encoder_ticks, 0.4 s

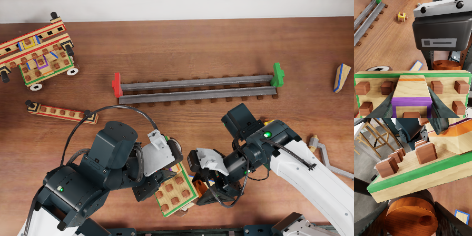R joints 31 76 54 -66 -57 -57, 110 -19 207, -42 73 -54, 88 19 -43, 51. L joints -36 53 57 -56 25 19, 156 51 258, 20 -67 -71, -90 -41 13, 31. Camera 31 29 898, 35 0 -94, -3 -100 -1
2399,2913,2666,1292,1403,1399,51,1639,2651,2692,1414,2330,2260,31

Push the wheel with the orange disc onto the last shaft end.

2399,2909,2662,1299,1411,1407,9,1638,2653,2687,1408,2336,2263,0
